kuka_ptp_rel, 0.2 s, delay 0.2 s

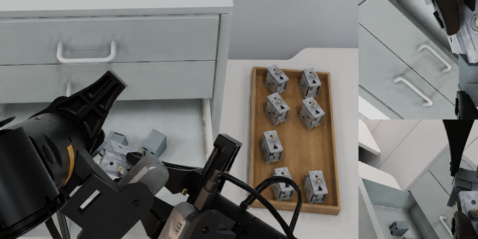R joints 45 96 -35 -7 -55 -40, 287 34 290, 61 79 -1, 59 -44 67, 22. L joints -56 86 -72 37 56 71, 315 94 318, 68 -3 -73, -51 70 -50, 19. Camera -1 -3 765, 60 -1 -80, -1 -100 1

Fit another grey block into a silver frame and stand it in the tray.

R: PTP_REL {A1 0.10, A2 0.06, A3 0.02, A4 0.14, A5 -0.06, A6 0.01}
R: GRIP(0.0)
L: PTP_REL {A1 0.19, A2 0.22, A3 -0.60, A4 -0.14, A5 -0.13, A6 -0.19}
L: GRIP(0.0)
